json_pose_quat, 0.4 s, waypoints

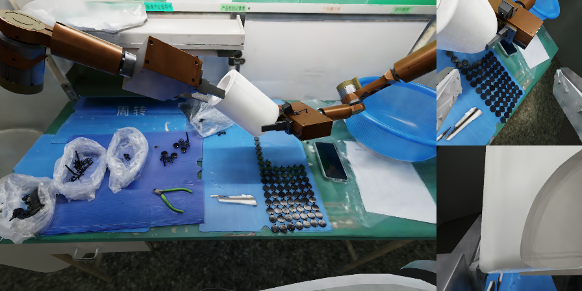R 515 -215 193, -4 100 -6, 95 2 -31, 22. L 470 -60 338, 10 -85 -51, -67 -44 60, 50. Base. Head -10 48. Camera 119 -9 581, 66 -13 -74, -17 -98 2
{"right": {"position": [0.515, -0.215, 0.193], "rotation": [0.564, -0.581, -0.436, -0.392], "gripper": 0.022}, "left": {"position": [0.470, -0.060, 0.338], "rotation": [0.441, 0.820, -0.291, 0.220], "gripper": 0.050}, "base": [0.000, 0.000, 0.000], "head": [-0.176, 0.837]}

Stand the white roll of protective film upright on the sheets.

{"right": {"gripper": 0.000}, "left": {"position": [0.496, -0.072, 0.339], "rotation": [0.460, 0.806, -0.296, 0.226]}, "head": [-0.175, 0.835]}
